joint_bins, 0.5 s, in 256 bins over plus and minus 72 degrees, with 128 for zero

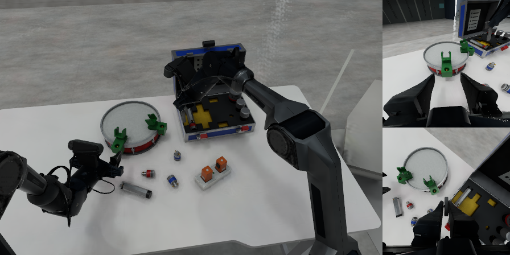R joints 25 126 -117 14 61 -22, 472 -28 155, 27 39 -88, 70 -71 -10, 8. L joints -17 103 -20 3 -55 0, 355 196 88, 87 -27 -41, -30 -95 0, 57. Camera -107 13 723, 65 -8 -76, -10 -99 2

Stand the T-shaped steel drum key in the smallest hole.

128 123 138 106 124 170 0 128 128 128 128 128 128 146
